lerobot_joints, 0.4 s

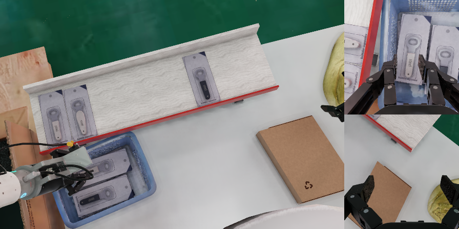R joints -53 12 90 73 -70 -79 43, 432 -379 295, 41 34 -85, 63 -77 0, 97. L joints 82 -38 -95 -60 71 65 -9, 451 251 122, 19 -40 -90, -97 -20 -11, 33. Camera 226 73 1201, 27 -7 -96, -27 -96 0
{"right_j1.pos": -53.1, "right_j2.pos": 11.5, "right_j3.pos": 89.6, "right_j4.pos": 73.3, "right_j5.pos": -69.9, "right_j6.pos": -79.2, "right_j7.pos": 42.9, "right_grip.pos": 100, "left_j1.pos": 82.1, "left_j2.pos": -38.1, "left_j3.pos": -94.9, "left_j4.pos": -59.6, "left_j5.pos": 71.0, "left_j6.pos": 64.6, "left_j7.pos": -8.7, "left_grip.pos": 34}

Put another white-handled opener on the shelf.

{"right_j1.pos": -53.1, "right_j2.pos": 11.5, "right_j3.pos": 89.6, "right_j4.pos": 73.3, "right_j5.pos": -69.9, "right_j6.pos": -79.2, "right_j7.pos": 42.9, "right_grip.pos": 100, "left_j1.pos": 86.0, "left_j2.pos": -42.7, "left_j3.pos": -95.9, "left_j4.pos": -50.4, "left_j5.pos": 69.6, "left_j6.pos": 65.1, "left_j7.pos": 2.0, "left_grip.pos": 35}
